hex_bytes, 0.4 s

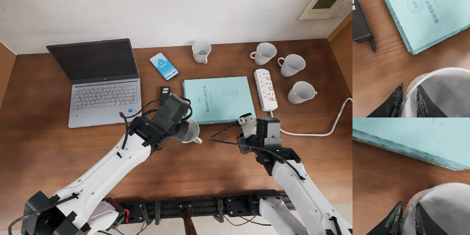R 263 732 205, -6 86 51, 94 -13 33, 13. L 4 637 217, 27 88 39, 91 -11 -39, 15. Camera 789, -1 93 36, 100 1 0

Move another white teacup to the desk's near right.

8008008008008007F8FFC71D8AFA2F7B17DE868FFF
